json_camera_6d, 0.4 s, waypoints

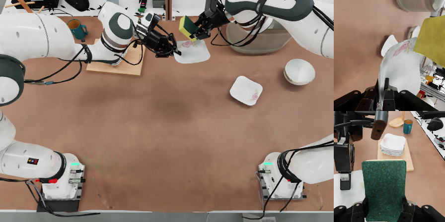R 115 -356 883, -68 14 72, 17 -93 34, 54. L 50 -257 891, 83 32 46, 56 -47 -68, 10. Camera 1032, -1 -36 -93
{"right": {"position": [0.115, -0.356, 0.883], "rotation": [-0.712, -0.350, -0.609, 0.168, -0.927, 0.336], "gripper": 0.054}, "left": {"position": [0.050, -0.257, 0.891], "rotation": [0.002, -0.819, 0.573, 0.564, -0.473, -0.677], "gripper": 0.010}}

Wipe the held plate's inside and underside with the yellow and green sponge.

{"right": {"position": [0.150, -0.355, 0.832], "rotation": [-0.707, -0.357, -0.611, 0.158, -0.921, 0.355], "gripper": 0.013}, "left": {"position": [0.048, -0.257, 0.890], "rotation": [-0.066, -0.706, 0.705, 0.516, -0.629, -0.581], "gripper": 0.000}}
